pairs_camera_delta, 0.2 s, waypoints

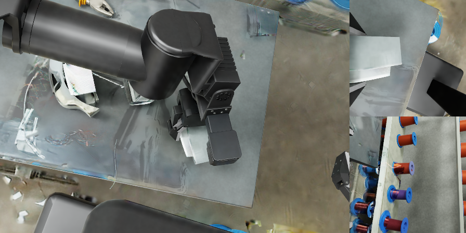R 332 55 677, -1 -89 46, 99 6 15, 107. L 37 29 793, -12 48 87, -97 11 -19, 63. Camera 853, 15 -21 -97

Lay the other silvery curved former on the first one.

L: position x=-50 y=-37 z=-19 rotation rx=-0.2 ry=+0.2 rz=-1.5 grip=-18
